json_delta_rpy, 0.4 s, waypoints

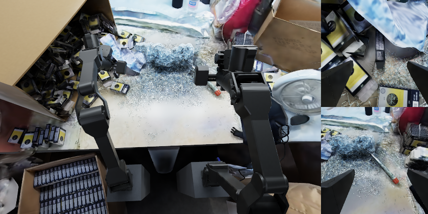R 351 -188 277, 77 -2 -63, -3 -100 -1, 85. L 538 254 82, 51 -12 -85, -23 -97 0, 86. Camera -15 33 770, 42 -2 -91, -4 -100 1

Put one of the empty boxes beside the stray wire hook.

{"right": {"rotation": {"roll": 0.0, "pitch": 0.0, "yaw": -0.1}}, "left": {"position": {"x": 2.2, "y": -0.7, "z": 1.4}, "rotation": {"roll": 0.1, "pitch": -0.3, "yaw": -0.2}}}
